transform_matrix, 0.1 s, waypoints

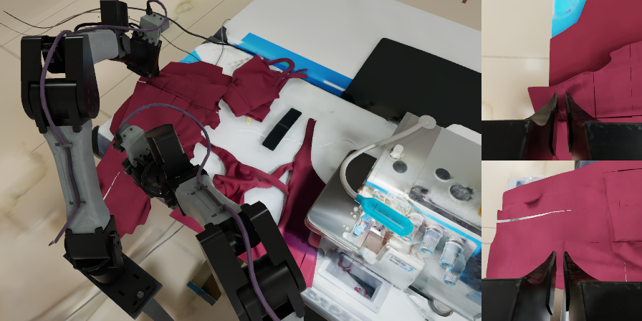R 182 344 36, -12 85 -51, 99 10 -7, 9. L 454 540 66, 71 7 -70, 4 -100 -7, 9. Camera -17 -92 754, 45 32 -84, 58 -81 0
right matrix: 0.007 0.993 -0.115 0.182 0.517 0.096 0.851 0.344 0.856 -0.065 -0.513 0.036; gripper: 0.009
left matrix: 0.699 0.036 0.714 0.454 -0.023 -0.997 0.073 0.540 0.715 -0.068 -0.696 0.066; gripper: 0.009

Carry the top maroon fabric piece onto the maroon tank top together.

right matrix: -0.054 0.989 -0.135 0.186 0.451 0.145 0.881 0.327 0.891 -0.013 -0.454 0.093; gripper: 0.000
left matrix: 0.636 0.080 0.768 0.446 -0.047 -0.989 0.142 0.541 0.771 -0.126 -0.625 0.127; gripper: 0.000
